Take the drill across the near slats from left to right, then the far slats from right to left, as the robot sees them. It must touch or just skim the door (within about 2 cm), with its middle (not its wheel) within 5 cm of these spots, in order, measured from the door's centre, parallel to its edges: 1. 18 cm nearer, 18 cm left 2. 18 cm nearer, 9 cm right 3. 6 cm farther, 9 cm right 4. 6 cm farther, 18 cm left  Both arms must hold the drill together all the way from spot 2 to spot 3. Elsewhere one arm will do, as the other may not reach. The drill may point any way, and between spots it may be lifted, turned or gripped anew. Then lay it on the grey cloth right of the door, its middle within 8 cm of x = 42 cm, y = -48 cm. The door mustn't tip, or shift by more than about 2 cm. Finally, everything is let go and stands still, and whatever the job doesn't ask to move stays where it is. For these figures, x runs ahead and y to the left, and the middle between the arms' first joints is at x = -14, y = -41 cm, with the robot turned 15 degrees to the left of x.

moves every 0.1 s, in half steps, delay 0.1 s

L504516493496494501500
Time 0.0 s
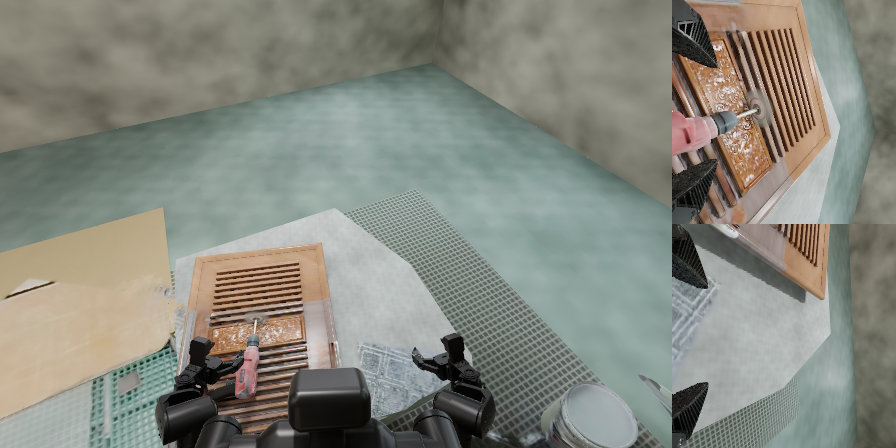C547 R576779373477558578596499528095e567769254 L411781372521559578596502473095e417769252

L508530485492490500500
L525558470485482498500
L528576461479476500500
L541588455477474498500
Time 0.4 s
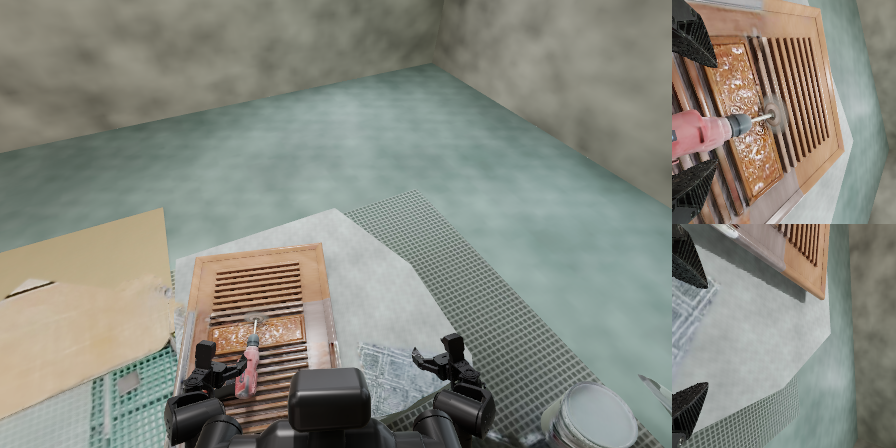C547 R576779373477558578596499528095e567769254 L412789368511565575599501484095e422769250

L538586458477474500500
L538570464482480497500
L530554473487484497500
L514532484491492498500
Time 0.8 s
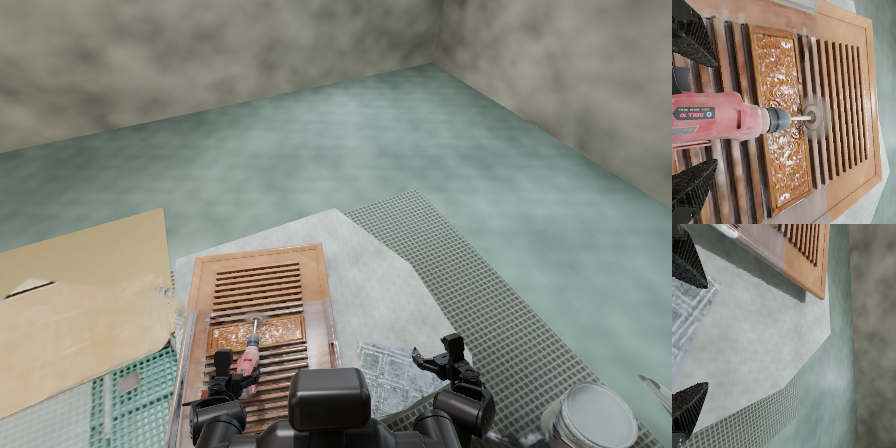C547 R576779373477558578596499528095e567769254 L417804361498575566600501502095e433770248

L511512495e498500499
hold
L494500500
L496498499
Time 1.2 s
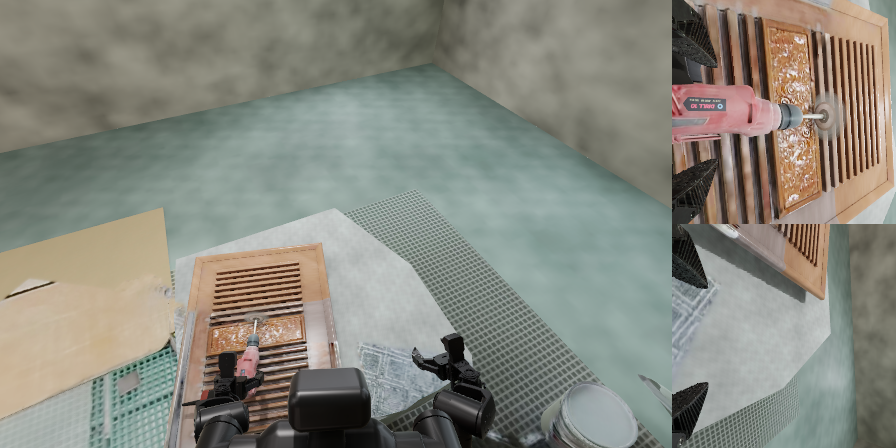C547 R576779373477558578596499528095e567769254 L420807359498577564600499503095e435770248

L496498501
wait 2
L497510505
L496520509
L496540516
L496552522
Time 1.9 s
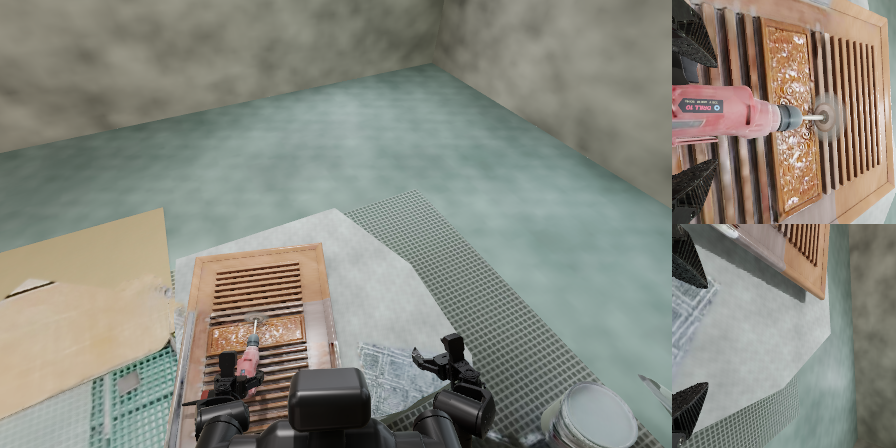C547 R576779373477558578596499528095e567769254 L419810361498576565600500503095e435771248

L496560524
L496558524
L497548519
L498536515
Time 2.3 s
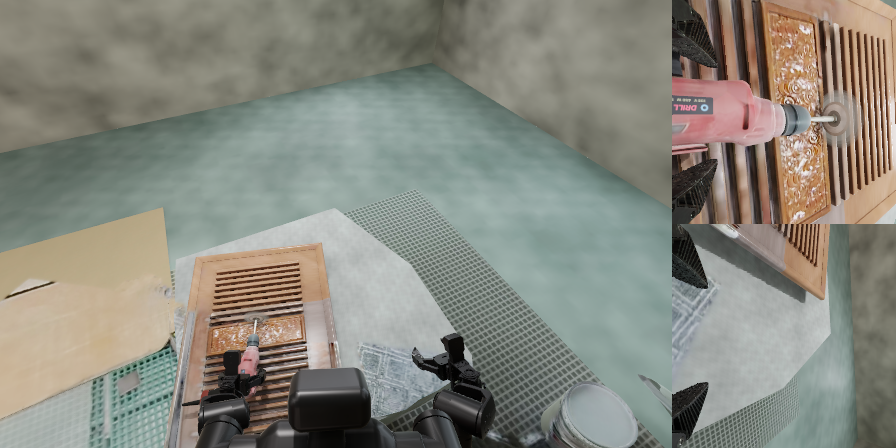C547 R576779373477558578596499528095e567769254 L419820366498576564600500503095e436771249

L498518509e482500501
L499506502e482498497
L491500498
L497502497
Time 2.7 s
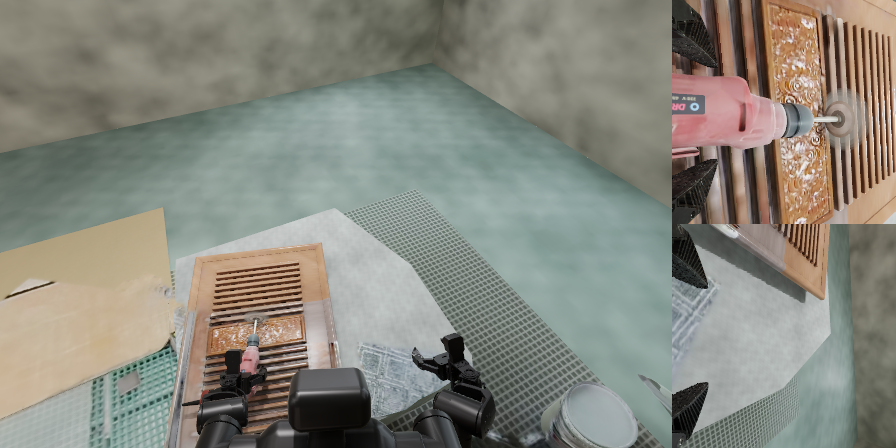C547 R576779373477558578596499528095e567769254 L419823368498576565600500504095e434771250

L497502497
L497502497
hold
hold
hold
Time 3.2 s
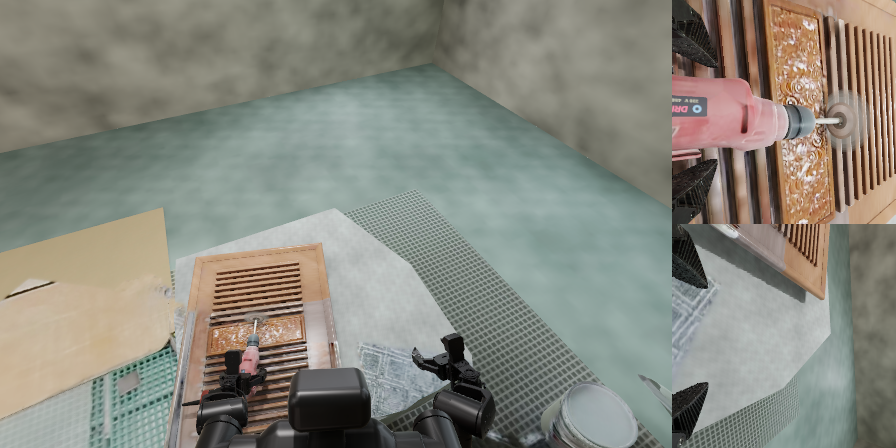C547 R576779373477558578596499528095e567769254 L418823368498577564600500504095e434771250

hold
R500500500500500500479 L500500500501498502460
R500500500500500500479 L500500500501498502460
R500500500500500500483 L504500501500500500460
R500500500500500500492 L501498502500500500460
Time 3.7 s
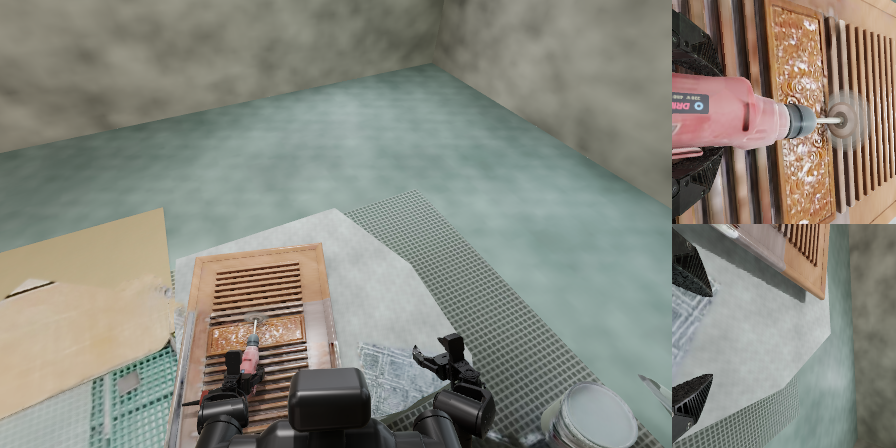C547 R576779373477558578596499528079e567769254 L418824367497577564600500504075e434771250

L501498502500500500460
L500500500500500500460
L500500500500500500460
L499498502
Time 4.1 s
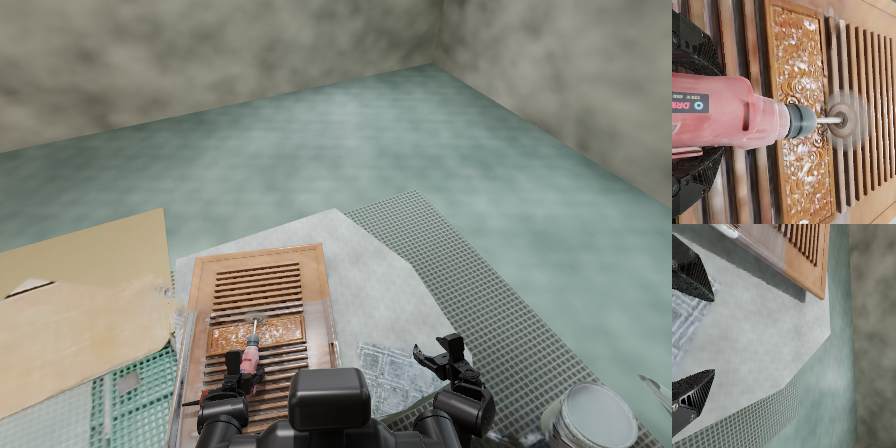C547 R576779373477558578596499528074e567769253 L418824367497577564600500504074e434771250

R482502495501492498500 L499492502
R464504489501486496500 L500486500
R427510477500472494500 L499472502
R400510470503462489500 L500460506e473500506
R388516463503458489500e544462444 L487454506507510502490e444490493
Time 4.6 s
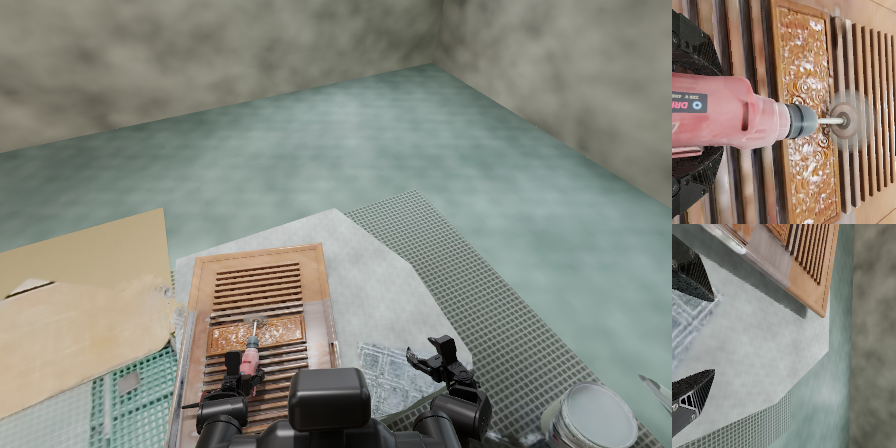C547 R566779371469558576591494541074e569767249 L419823365498579561600499505074e432771250

R387518461501456487500e560460456 L471452502509520504490
R391520458500454485500 L454468484507526504490
R385516462503454487500 L454482476505534503490
R385516462503456487500 L448492469505538503490e396432446
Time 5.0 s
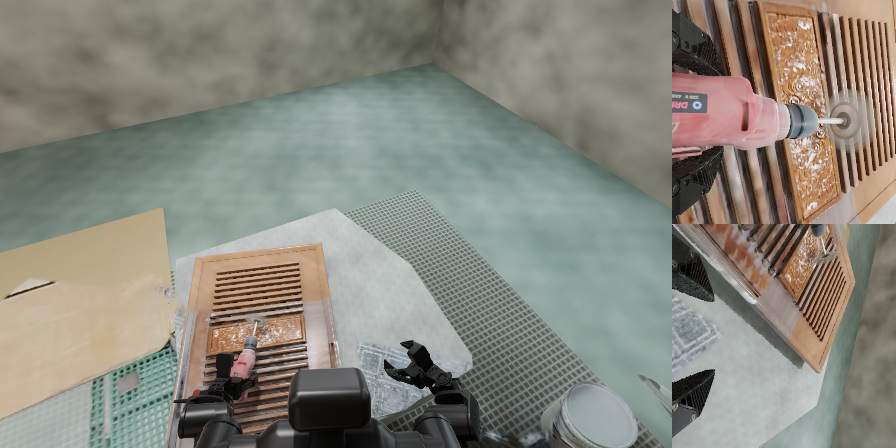C547 R543782364453559565573486567074e578761243 L415818362509577563599498488074e419766245

R384514464503456487500 L440498463503538503490
R382512465504454486500 L439498461503538503490
R385508468506454486500 L441498460503538503490
R385508468505454488500 L445498461503538503490
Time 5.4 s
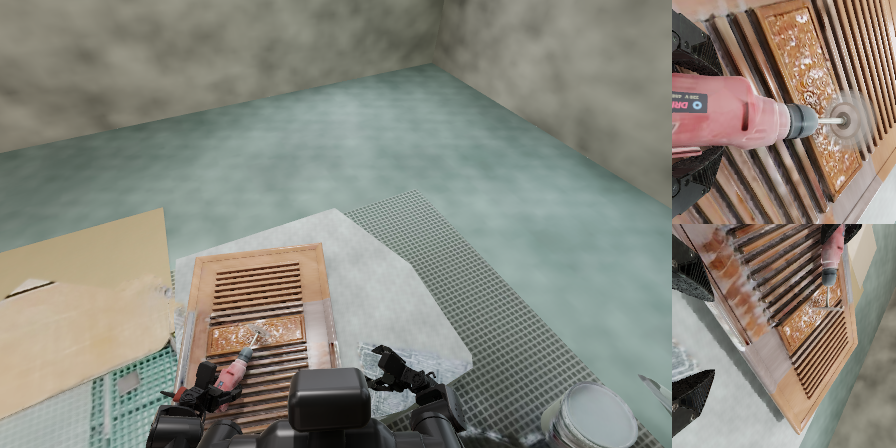C547 R520785357441563550548478585074e588759250 L405819354526577559592498461074e401752236

R387508469505454488500 L445498461503538503490
R388508471506454486500 L447498465503536503490
R386506472506454486500 L450498468503534503490
R387504474507454488500 L461496480504526501490
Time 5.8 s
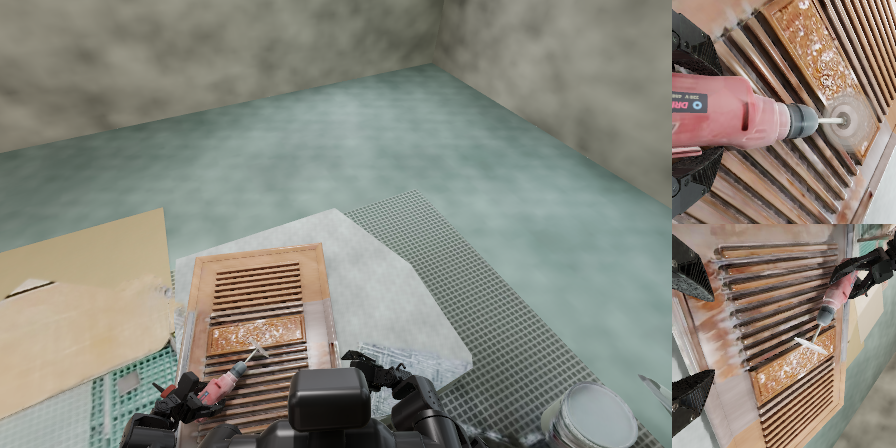C547 R498787349433568531517473595074e593761270 L396821344541577550578499438074e392743234

R390504477507456488500 L473492491504518501490
R412502483506466490500 L486490502504508501490
R432498488507474494500 L494488510
R466498497503486497500e477506527 L501486512
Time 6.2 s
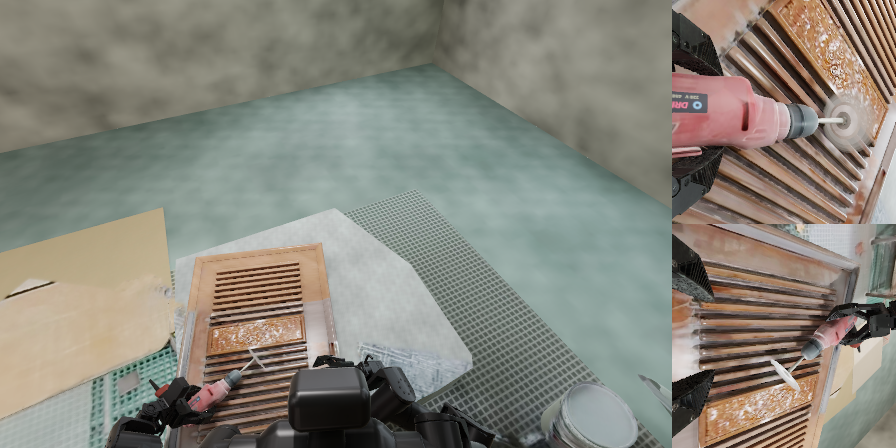C547 R479789344433572515489470595074e587764290 L391822341545577545572499430074e388740235

R488498501 L501486512
R499498502 L501486512
L502486514
L502486514
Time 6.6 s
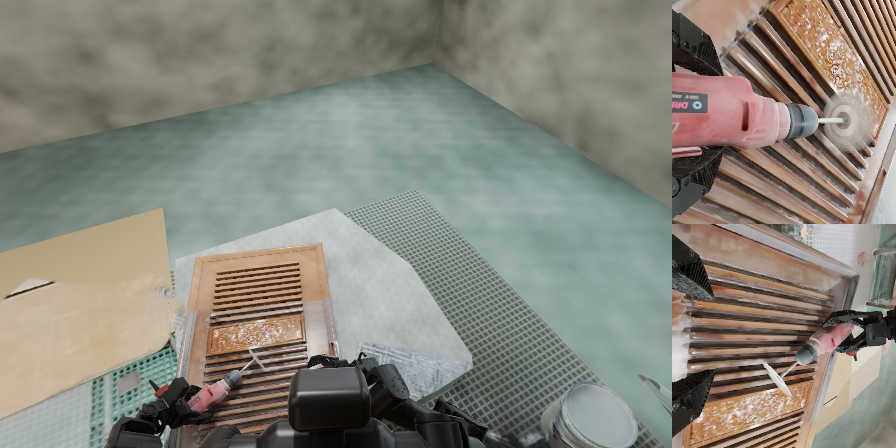C547 R476789344433573513485470594074e584764293 L391822340545577545572499430074e388740235

L502486514
L502486514
L502486514
L501488512
L503490510
L501494504
L501496504
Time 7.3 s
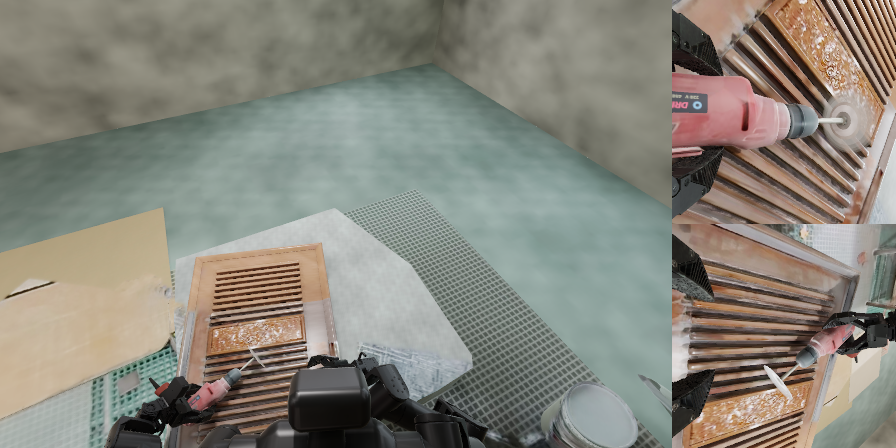C547 R476789344433573513484470594074e584765293 L391821342545576546571500430074e388740235

L501496504
L501496504
L501498502
hold
L501498502
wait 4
R490508503 L507498502500504500490
R481514505 L513498503500506500490
R473520508 L534500503500514500490
R471520508 L555504503498520501490
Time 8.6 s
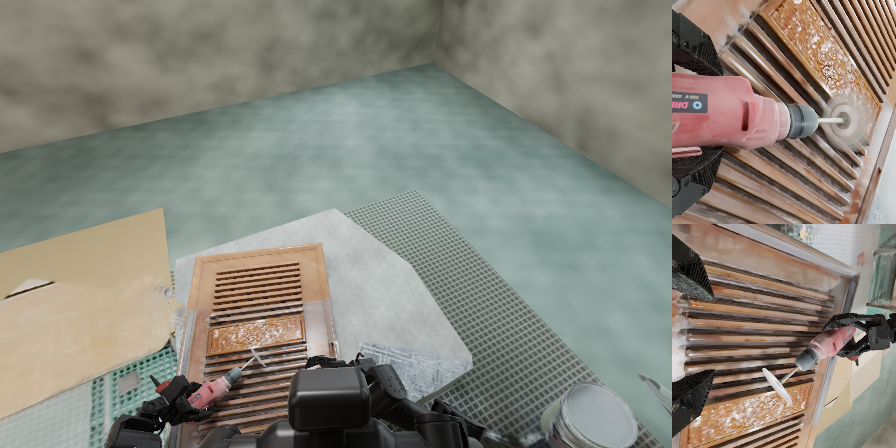C547 R473791344433573512485470594074e582765293 L393820342546576546570501428074e387740236

R469520509 L576502506498528501490
R469520509 L587502507498534501490
R469522509 L595504505498538501490
R469524509 L597504506498538501490
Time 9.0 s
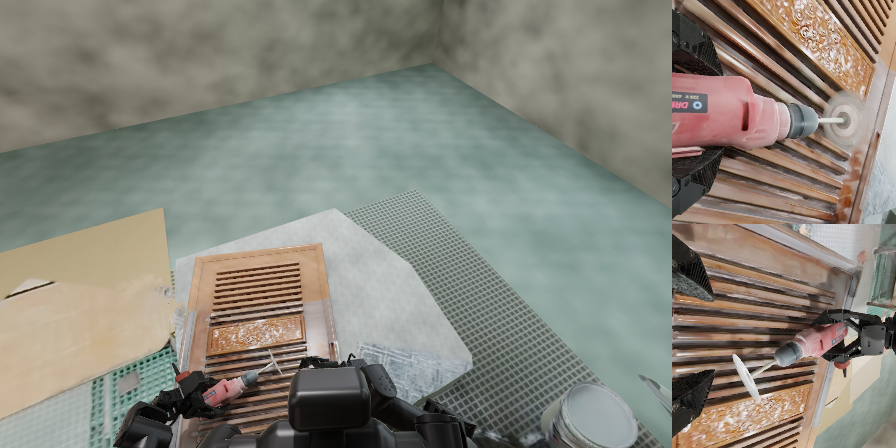C547 R468795345433573512485470594074e577767294 L407820344554577535554500416074e383739241

R467530509 L597504506498536501490
R465534510 L595502506500536500490
R467542509 L584502503501532502490
R467548507 L574502504499528502490
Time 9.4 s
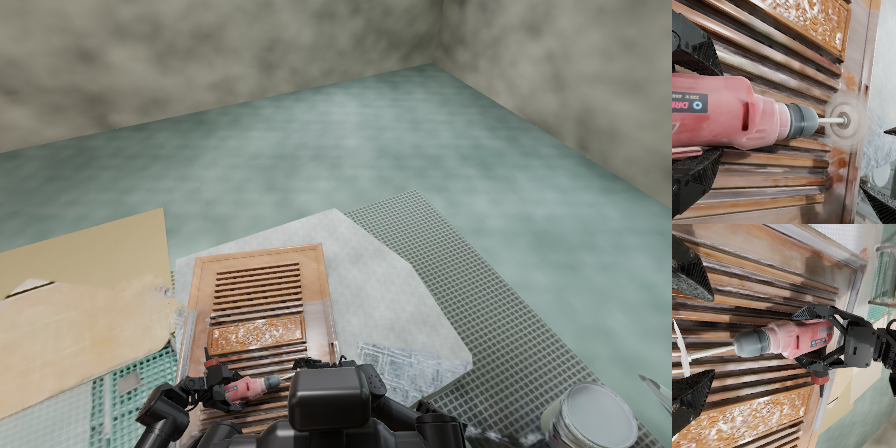C547 R461801347433573513485470594074e573769295 L425821345560577521532501405074e379740251

R467558507 L552502502498520501490
R468562503 L534500501500514500490
R475554501 L515502500500506500490
R480542502 L506504498e506510500
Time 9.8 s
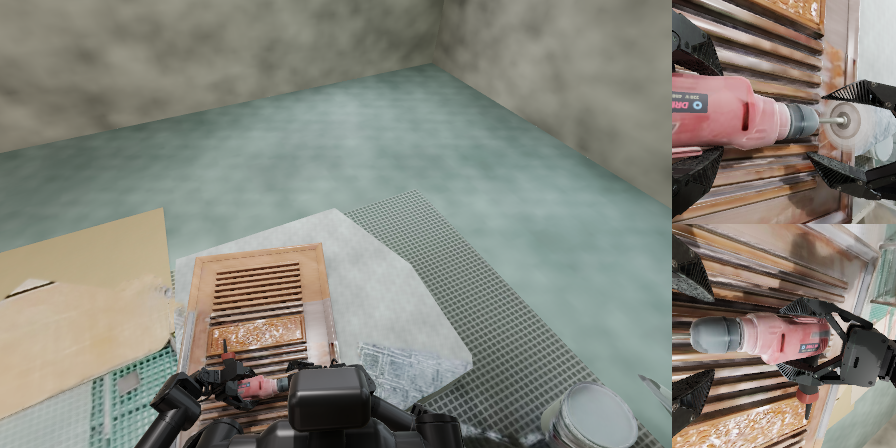C547 R455812348433573513485469594074e568770294 L433821346561578513520501402074e377741258

R488522501 L503504495
R496508499 L503502497
L501502498
hold
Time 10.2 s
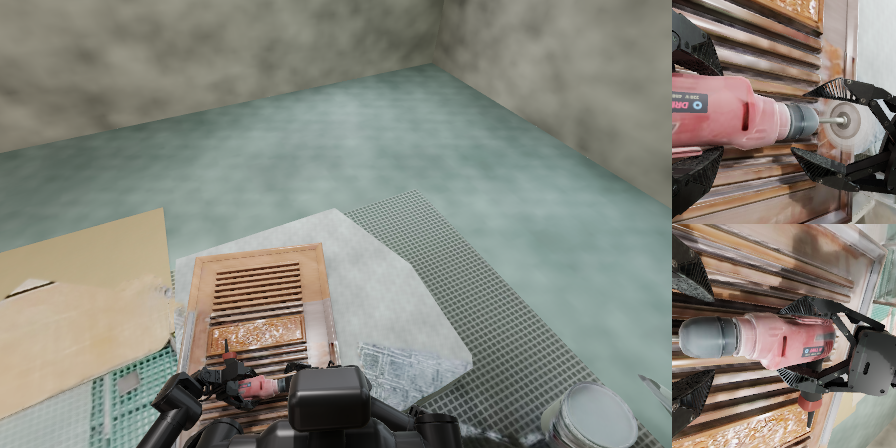C547 R453816348433573513485470594074e566771294 L434821346562578513520501402074e377741258

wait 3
R500500500502500499460
R500500500502500499460
R500500500500500500460
R501500502500500500460
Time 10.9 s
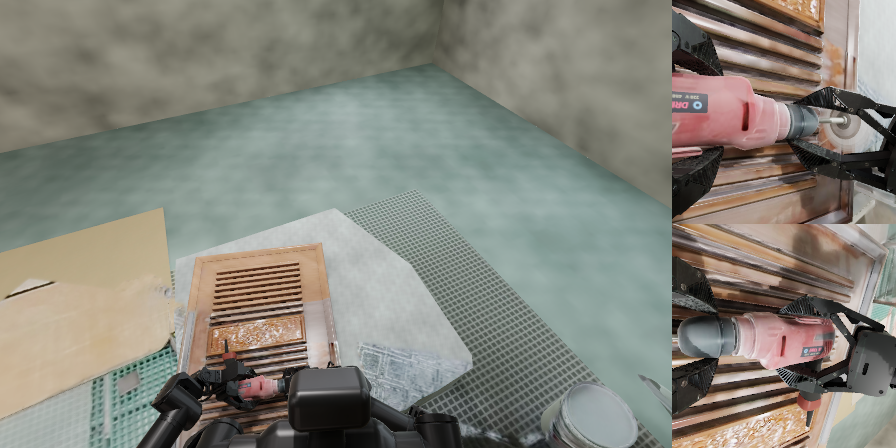C547 R453816348433573513485469594047e566771294 L434821346561578513520500402074e378742258

R500500500500500500460
R500500500500500500460
R502500499500500500460
R508500500 L508500500
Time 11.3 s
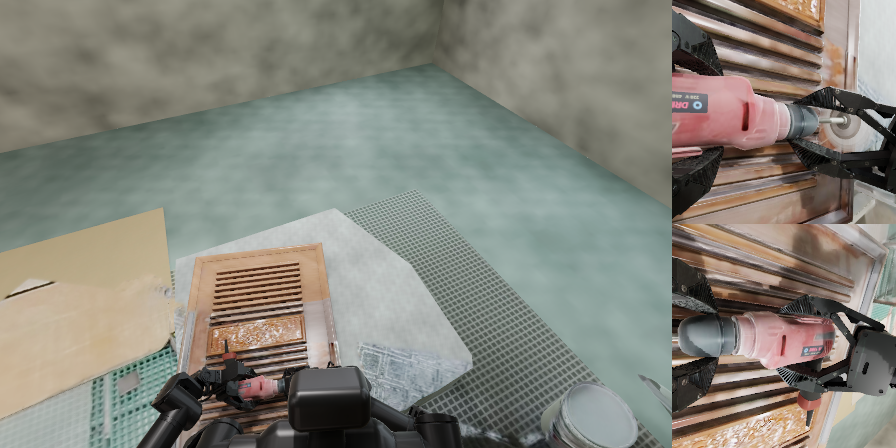C547 R453816348433573513485469594047e567771294 L434821346561578512520500402074e378742258

R516500500 L515500502
R536498502500502500490 L537498504500502500490
R552498502500504500490 L552498506
R565498502 L566498506500504500490
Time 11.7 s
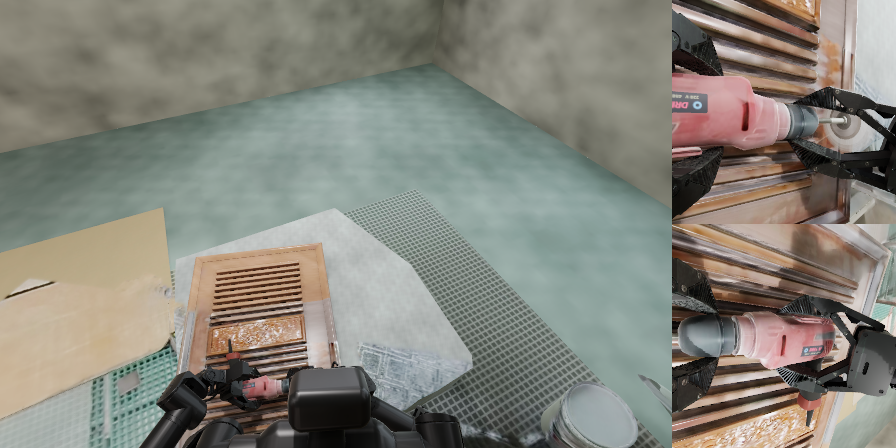C547 R458816348433573514485469594047e570770292 L439822346561578512519500402074e378743259

R571498503501504502490 L571498507
R560498514 L560496521502504499490
R547498526500504500490 L548496530502504499490
R520498550 L520496555
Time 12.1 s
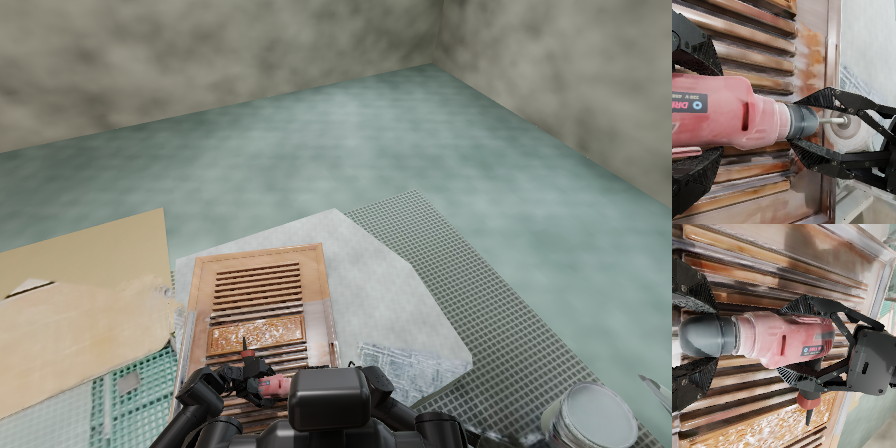C547 R470816350433573515488469594047e579768289 L451822348561578510517500401074e381748265

R500498566 L501498570
R488496589 L488496591502502499490
R484494600502502499490 L483494602
R484492606 L483492609
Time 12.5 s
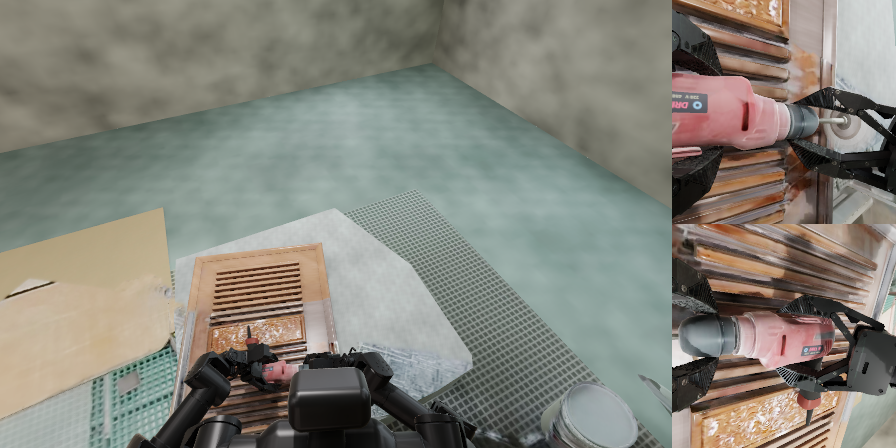C547 R470817363433573515489470595047e576767296 L451822361562578509516499401074e384753277

R485492608 L483492611502502499490
R483492609502502499490 L482494613
R483492609 L482492613
R482492607502502499490 L481492609502502499490
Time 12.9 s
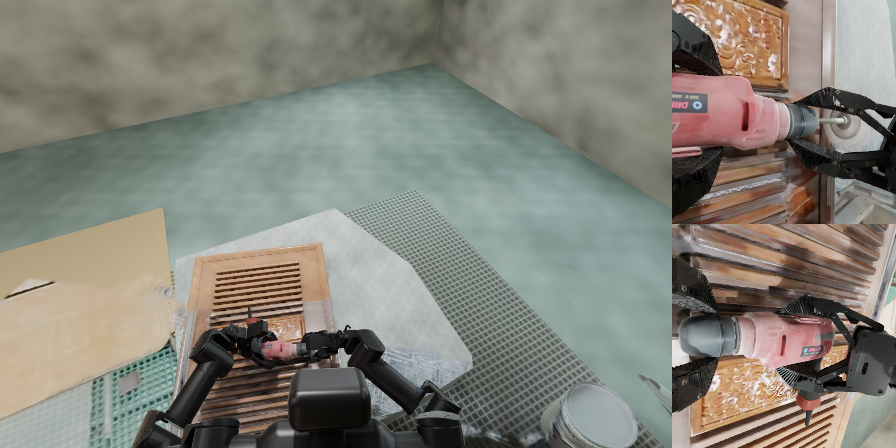C547 R467817383433573516490469595047e567764309 L448822382562578508514499401074e390755294

R484490606 L483492609
R485490596500502500490 L484490598
R486490585e465454566 L485490587
R490492559e479460552 L488490561
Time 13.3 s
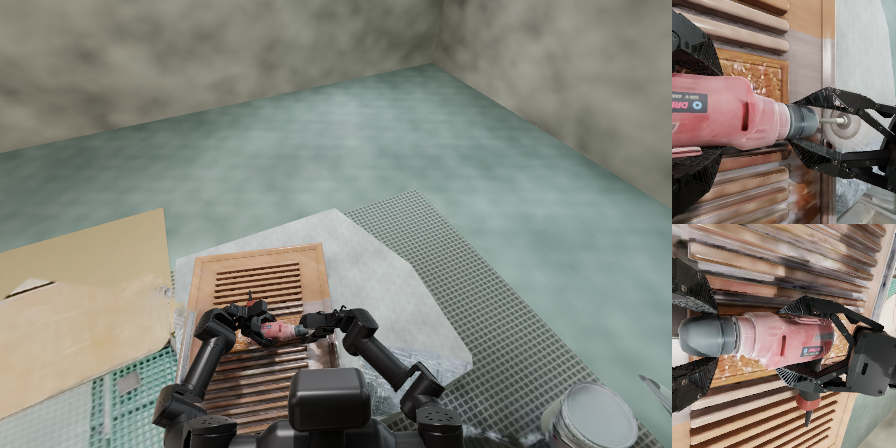C547 R464817402433573517491470595047e558759322 L444822400562578508513500401074e398754311

R497492542 L493492541
R498494521 L496494522
R498496507 L496496509
R499496502 L497496503
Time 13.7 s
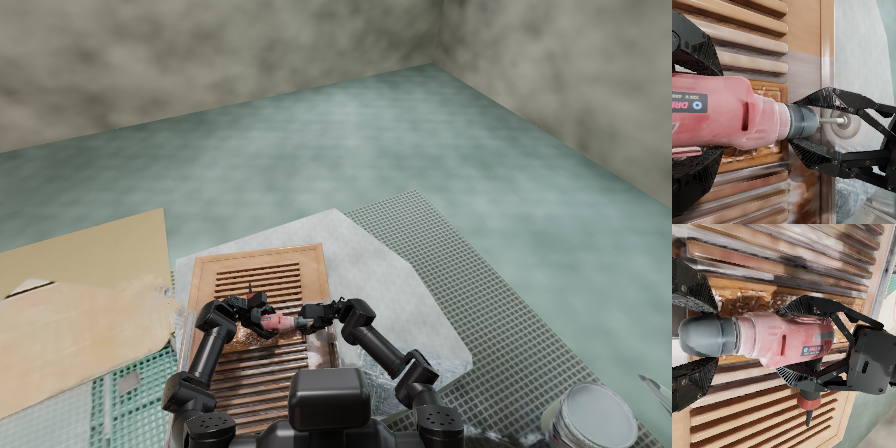C547 R463816409433573517491470595046e555754328 L444822407562578508513500401074e402751318

L499496502
L499496502
L497496503
L497496503
L499496502
L499498502
L499498502
L499498502
L498498501
L498498501
R500498500500502500540
R500498500500502500540
R500498500500500500540
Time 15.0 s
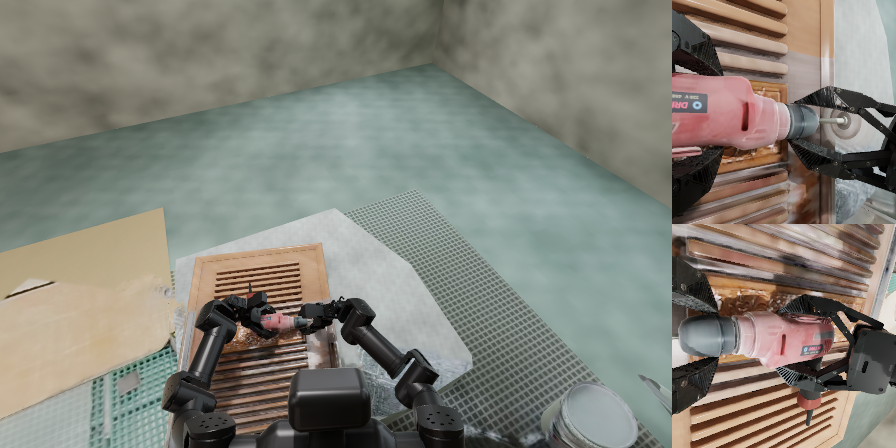C547 R462815409434573517491469595057e555753328 L444821407562578508513500401074e402751318

R502502499500500500528
R508486498500500500514e525490508
R515470496500502500506e536488509
R533442499 L490498501
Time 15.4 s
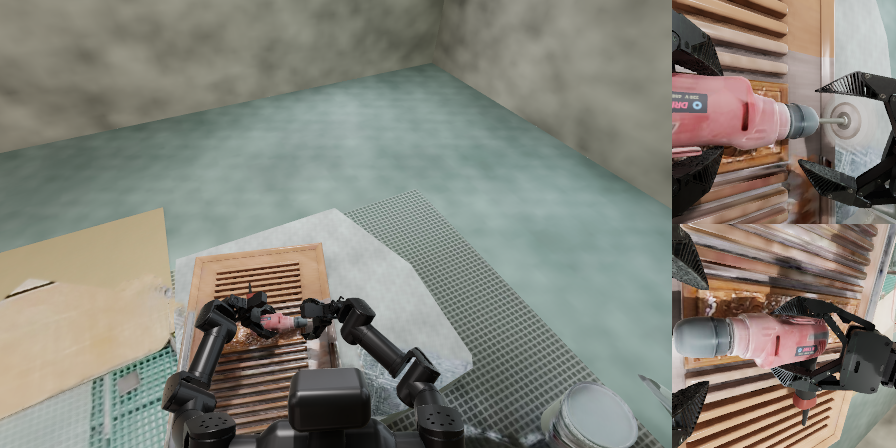C547 R462813408433572517492470595094e557753329 L443821407562578508513500401074e402751318

R536424496 L484498500500498500490
R538422487500498500500 L458500497500490500490
R538432479498498501500 L438500493500484500490
R534462457491498498500 L411504488499480502490
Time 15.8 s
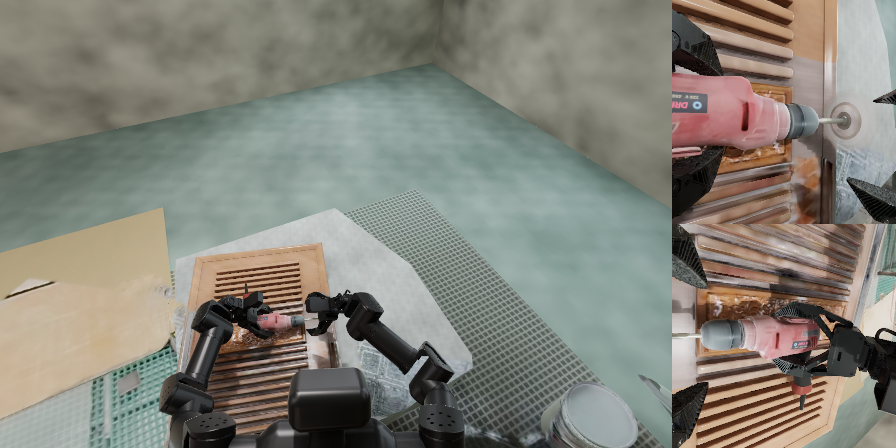C547 R468799405434573517491470595095e566751329 L439821407562578511517500401074e400751316

R530486437487496497500 L401502486499478502490
R525510420483494499500 L392502485500474500490
R526520416481496497500 L386502484500472500490
R528524413481496497500 L382504481501472502490
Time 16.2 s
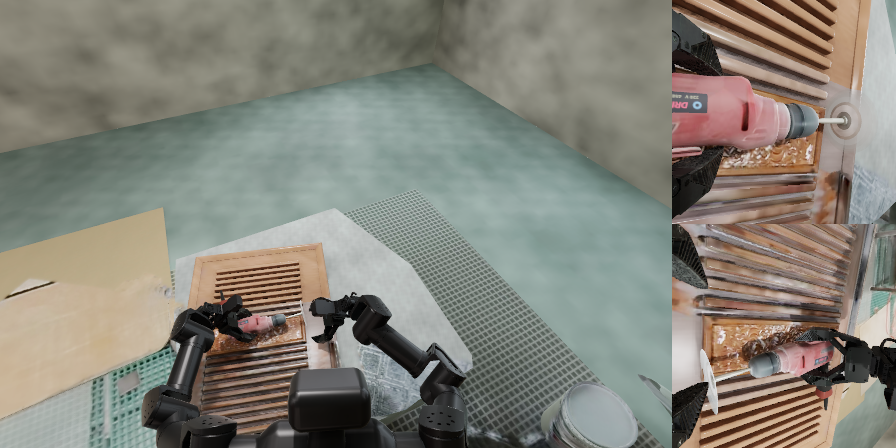C547 R473796393434575508487479597095e573751326 L419821405559578520533500406074e392750309

R525522412481494497500 L383504483501472502490
R525524412481494497500 L387502482498474501490
R524522414481494497500 L385504482498474501490
R523520425482494497500 L396504486501476502490
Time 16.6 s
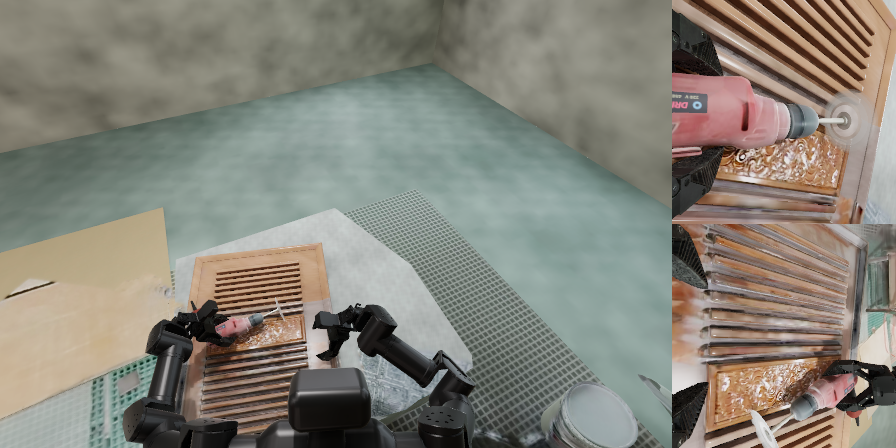C547 R478799376435576495483492598095e579753321 L398821402555578531549500413074e386748302

R518518439487496497500 L409502488501478502490
R511512466493498498500 L441502490500486500490
R506508484 L459502493500492500490
R503504495 L478500496
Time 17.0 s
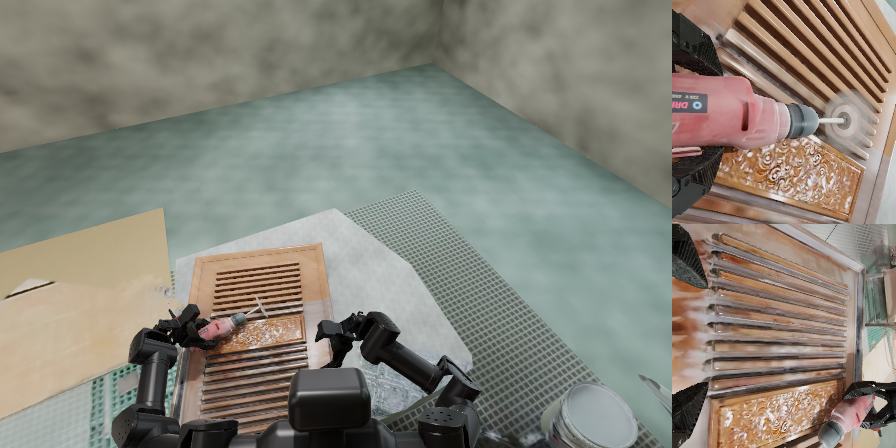C547 R480802367437577488480499598095e582754318 L383821400550578537560500420074e383746300

R503504497 L487500497
R503504497 L492496500
R503504497 L492498500
R503504497 L492498500
R503504497 L494498500
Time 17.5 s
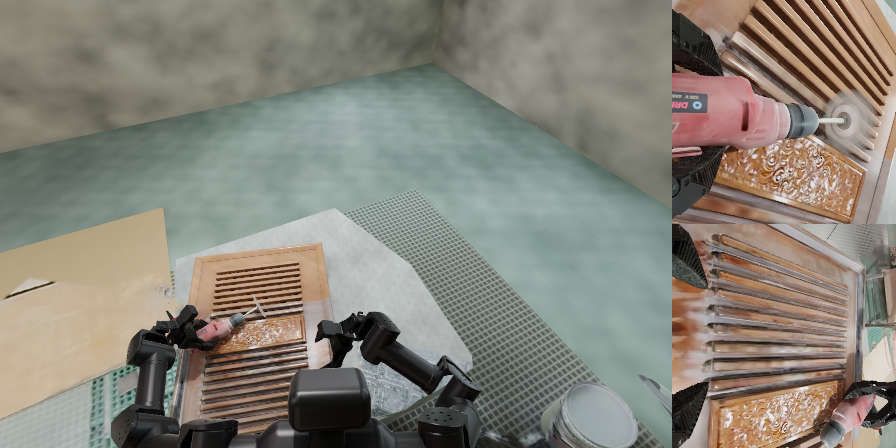C547 R480802366437577488480499598095e582754317 L382821400550578538560500420074e383746300

R503504497 L494496500
L494496500
L494498500
L494498500
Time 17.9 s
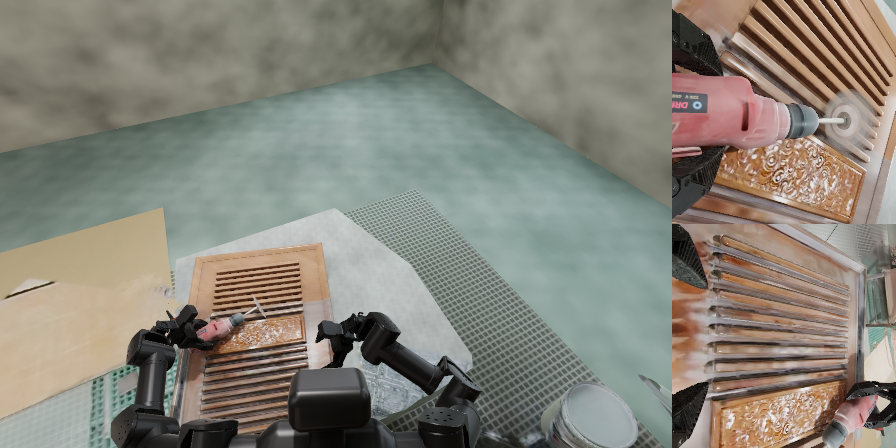C547 R480802366437577488480499598095e582754317 L382821400550578538560500420074e383746299

L494498500
L494498500
L494498500
L499498496
L507500494
L531500485500504500490
L550502478500508500490
L574502467500512500490
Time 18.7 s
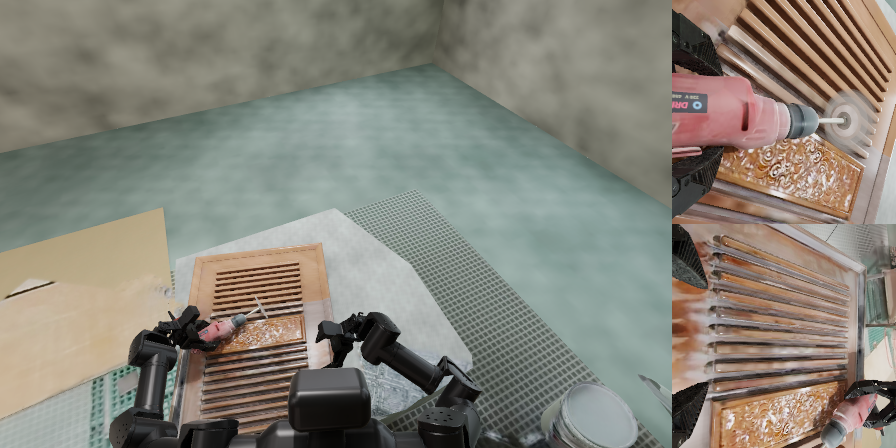C547 R480802366437577488480500598095e582754317 L386821398550578537559500420074e382747296

L588502459499514502490
L603502452498516501490
L611502450500516500490
L613502450500516500490
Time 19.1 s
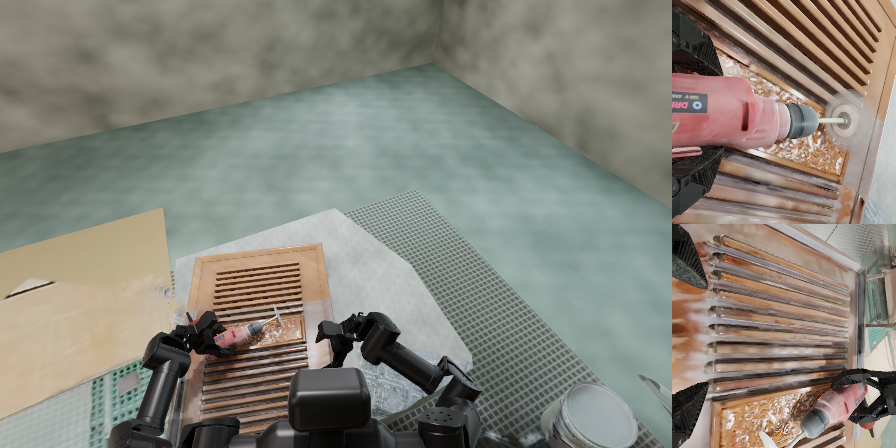C547 R480802366437577488480500598095e582754317 L404820391553578532552500414074e382749288

L614502449500518500490
L614504449500518500490
L618506446500518500490
L620506446500518500490
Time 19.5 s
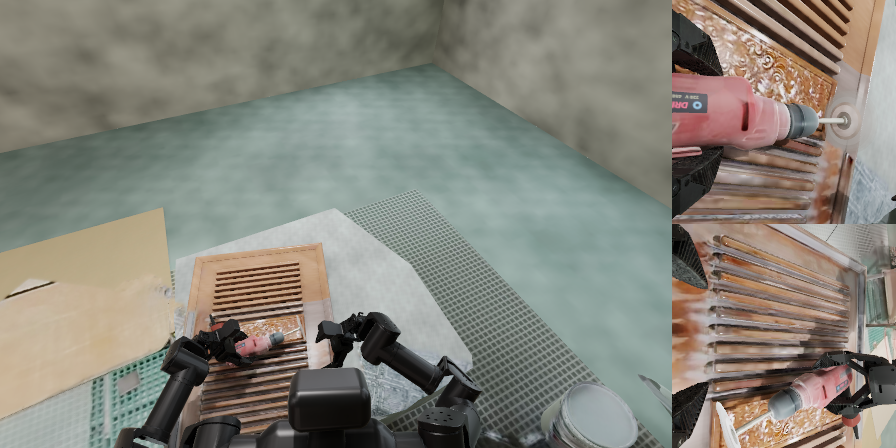C547 R480802366437577488480500598095e582754317 L426820382556578526542500409074e383751282

L620504447500518500490e525526487
L619502450499518498490e529528492
L621500449499518498490
L611502452499516498490
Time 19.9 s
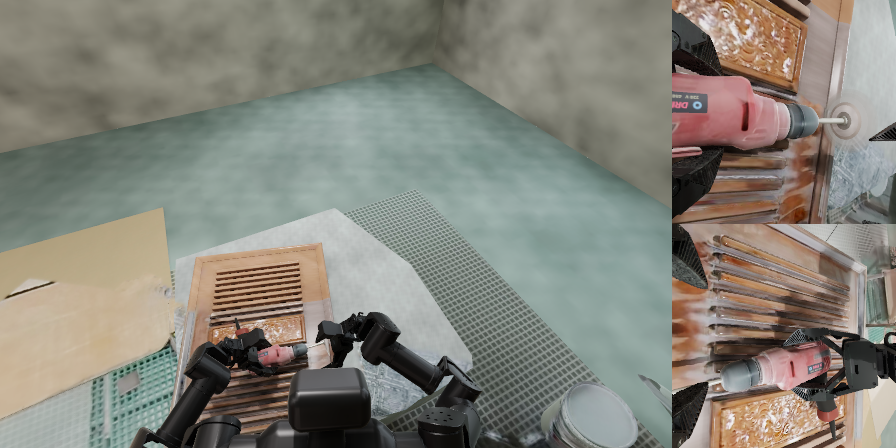C547 R480802366437577488480500598095e582754317 L448820372559579520531500405074e387755279

L605498458499514498490
L583500468502512499490
L568500475502510499490
L541512484
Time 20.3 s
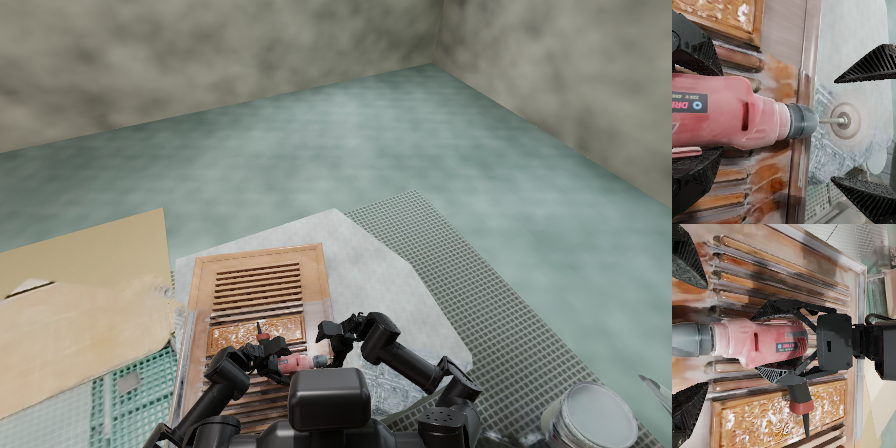C547 R480802366437577488480500598095e582754317 L465821365560579514523500403074e391759280

L524520491
L512520497
L506518498
L507510496
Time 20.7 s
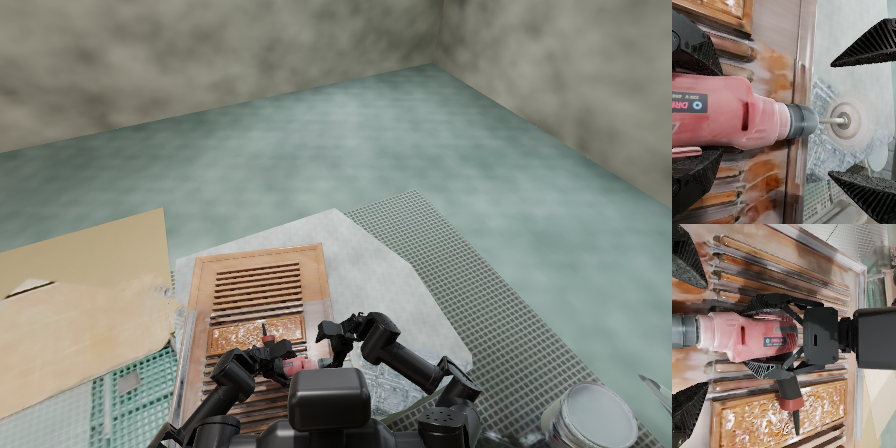C547 R480802366437577488480500598095e582754317 L468823364560579514522500402074e392760281

L507506496
L507506496
L507506496
L507506496
L507506496
L507506496
